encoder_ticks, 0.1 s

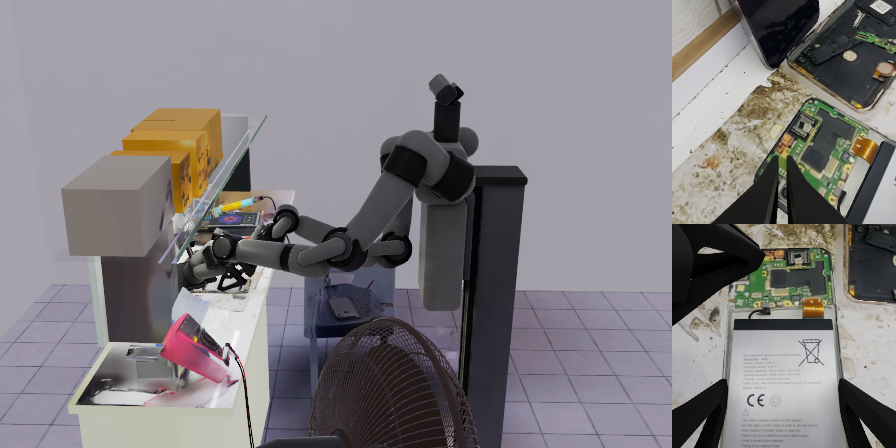R joints 17 -27 -22 -116 -29 71 8, 576 -30 19, 69 -2 -73, -4 -100 0, 68. L joints -33 11 -29 -72 7 31 -39, 672 -7 23, 42 -66 -63, -84 -54 0, 5. Torso joints 677. Base. Camera 269 1701 810, 1 -94 -34, -100 -1 0
2239,1735,1793,731,1721,2861,2136,68,1674,2172,1724,1232,2132,2395,1603,5,677,0,0,2048

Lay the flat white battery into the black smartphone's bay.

2238,1734,1790,733,1721,2864,2135,82,1674,2172,1724,1232,2132,2395,1603,6,677,0,0,2048
